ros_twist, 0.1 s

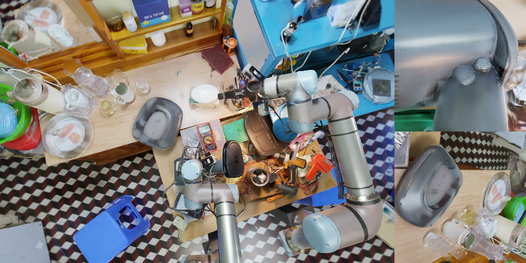R 736 46 428, 31 74 -60, -12 65 75, 34. L 508 219 74, 2 -13 -99, 92 -39 7, 64. Camera 516 227 1229, 14 -5 -99, -31 -95 0

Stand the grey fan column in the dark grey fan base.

right_twist: {linear: {x: 0.000, y: 0.000, z: 0.000}, angular: {x: 0.00, y: 0.00, z: 0.00}}
right_gripper: {position: 0.035}
left_twist: {linear: {x: 0.024, y: 0.015, z: 0.105}, angular: {x: 0.30, y: -0.02, z: 0.09}}
left_gripper: {position: 0.023}
